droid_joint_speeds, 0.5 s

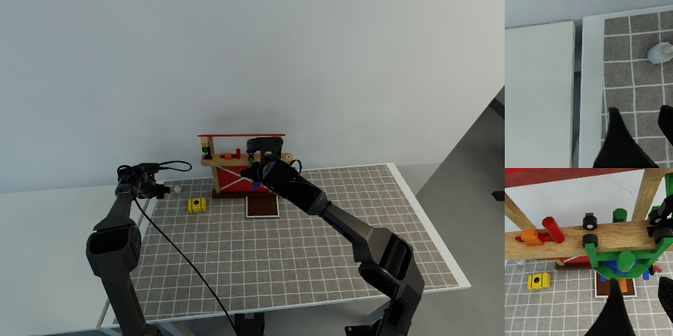R joints 52 107 -113 -37 69 57, 399 -25 319, 72 -1 -70, -1 -100 0, 32. L joints 11 120 -99 -4 52 10, 507 381 78, 36 0 -93, -5 -100 -2, 40. Camera -101 43 889, 67 -4 -75, -6 -100 0

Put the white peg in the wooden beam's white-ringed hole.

[0.00, 0.00, 0.00, 0.00, 0.00, 0.00, 0.68, -0.19, 0.18, -0.08, 0.08, -0.30, -0.30, 0.60]
